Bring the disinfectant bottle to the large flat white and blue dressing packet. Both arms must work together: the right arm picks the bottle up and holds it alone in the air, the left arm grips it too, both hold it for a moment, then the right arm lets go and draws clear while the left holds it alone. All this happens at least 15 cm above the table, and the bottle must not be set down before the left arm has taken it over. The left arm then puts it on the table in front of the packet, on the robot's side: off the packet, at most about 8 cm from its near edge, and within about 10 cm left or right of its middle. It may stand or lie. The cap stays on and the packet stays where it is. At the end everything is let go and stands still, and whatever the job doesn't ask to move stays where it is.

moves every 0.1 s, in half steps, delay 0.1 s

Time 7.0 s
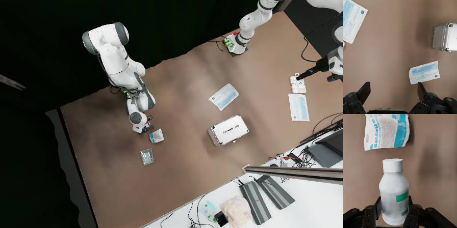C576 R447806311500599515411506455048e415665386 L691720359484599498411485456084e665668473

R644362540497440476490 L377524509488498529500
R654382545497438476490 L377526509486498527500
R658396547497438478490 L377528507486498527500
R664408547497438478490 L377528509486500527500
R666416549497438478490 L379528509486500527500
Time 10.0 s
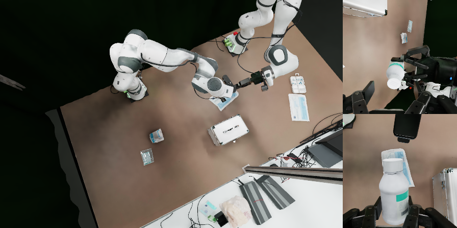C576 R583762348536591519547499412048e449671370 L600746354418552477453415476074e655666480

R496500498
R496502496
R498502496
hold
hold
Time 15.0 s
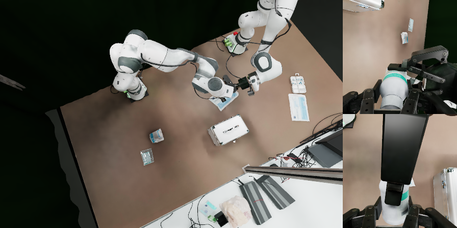C576 R582762348536592519547500412054e449671370 L584757350418552477453415476048e654668470

R488486493500502500533
R469470484500502500523 L504502498
R449454473500502500514 L506504496
R414438457502502500505 L506504496
R387430448 L506504496
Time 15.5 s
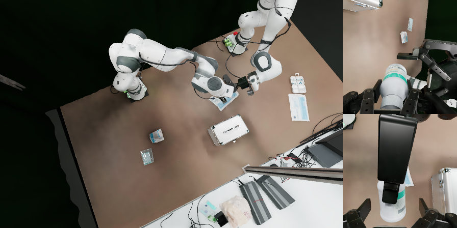C576 R581758346536591519547499412087e446670371 L583756350418552477453415476048e654668471

R361436438 L509504511504500494490
R347444438 L513504525507500490490
R343460439 L522506569515500475490
R343472443 L530506608522500461490
R358486452 L540514652527500447490
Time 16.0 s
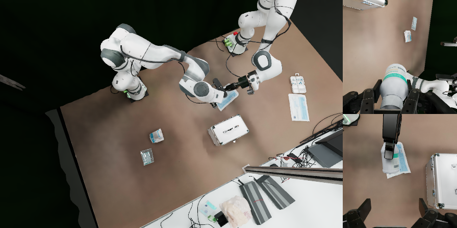C576 R558746332536591519546500411087e430666376 L586759356422559480447420472048e652667477

R376494461 L544520681531500438490
R405500477 L546550691534498432490
R429504488 L550576687534498430490
R454506497 L547616657532496428490
R470508502 L545646629532496428490
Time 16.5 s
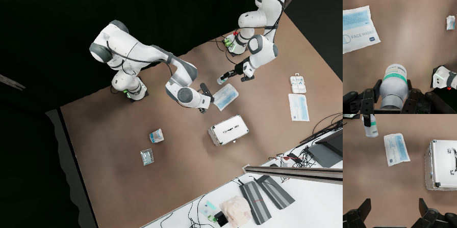C576 R543744326536591518546499411087e421665380 L592769387452588497420455460048e648665494

R478506503 L537668588532496430490
R480506501 L529680554530498432490
R482504501 L513676519523498451490
R482504501 L494668498516498473490
R484504501 L483646485511498491490
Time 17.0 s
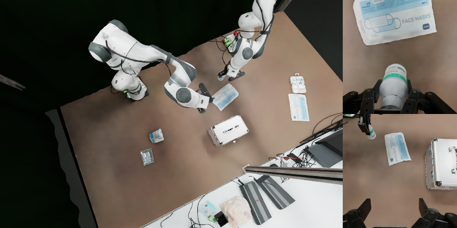C576 R542745326536591519546500411087e420665381 L600799403492599513411498454048e646666485

R486502501 L481624483506498500490
R492500502 L481598481
L483576481
L485556481
L485544481
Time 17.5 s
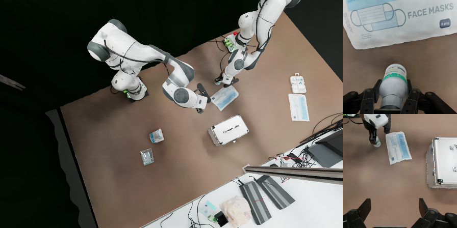C576 R540745326536591519546500411087e418665382 L600817403492598516412500453048e651670465

L483534483
L483528483
L481522483
L483516483
L483510483
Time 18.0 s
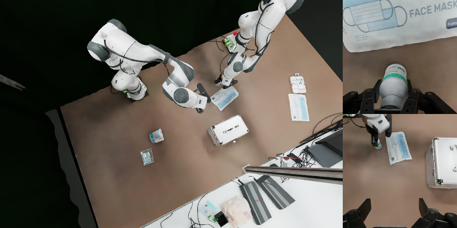C576 R540745326536591519546500411087e418665382 L600823403492598516412500453048e652673460

L483508483
L483508483
L483508483
L485510485
L488510491
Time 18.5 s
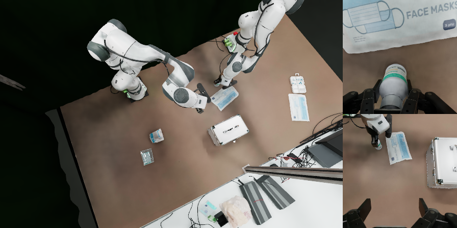C576 R540745326536591519546500411087e418665382 L599823401492599515411500453048e652673459

L492508496
L496508500
L498508502
L500508504
L500508504
L500508504
L500508504
L500508504
L500508504
L500508504
L500508504
L500508504500502500539
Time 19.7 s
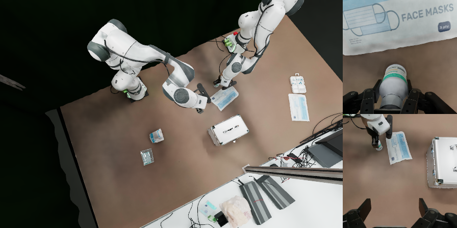C576 R540745326536591519546500411087e419665382 L598823400492599515412500453048e652674457

L500508504500502500539
L500508504502500500539
L502504504502500500531
L504486498500500500522
L504468494498500498513
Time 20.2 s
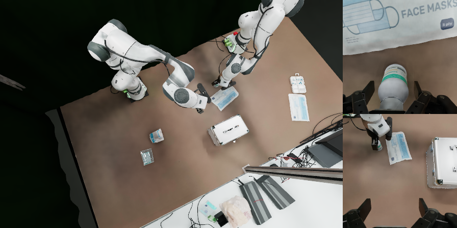C576 R540745326536591519546500411087e419665381 L597825401491598516411500454083e652674457

L509434490
L513402491
L519362489
L525336489
L526334493
